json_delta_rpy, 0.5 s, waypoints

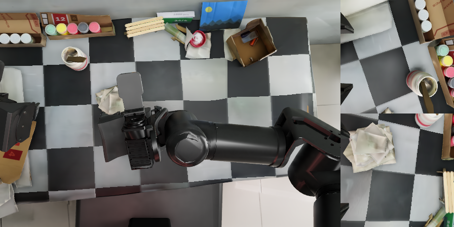R 320 6 137, 30 1 -95, 7 -100 1, 89. L 374 302 136, 27 -11 -95, -38 -93 0, 74. Camera 301 -29 872, 1 -7 -100, -10 -99 7

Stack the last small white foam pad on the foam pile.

{"right": {"position": {"x": -23.9, "y": -39.4, "z": 17.0}, "rotation": {"roll": 0.3, "pitch": 0.5, "yaw": -0.2}, "grip": 0.97}, "left": {"position": {"x": -0.1, "y": 0.1, "z": -0.1}, "grip": 0.72}}
